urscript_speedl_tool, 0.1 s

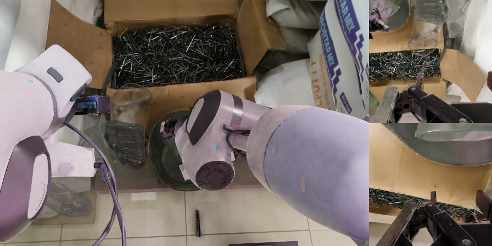R 2 773 336, -17 73 66, -92 13 -38, 59. L -202 529 252, -1 89 46, -100 0 -3, 88. Camera 1030, 1 93 37, 100 -1 0

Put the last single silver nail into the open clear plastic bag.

speedl(in_tool([0.000, 0.000, 0.000, 0.00, 0.00, 0.00]), a=5) # right
rq_move(2) # right
speedl(in_tool([0.000, 0.000, 0.000, 0.00, 0.00, 0.00]), a=5) # left
rq_move(0) # left
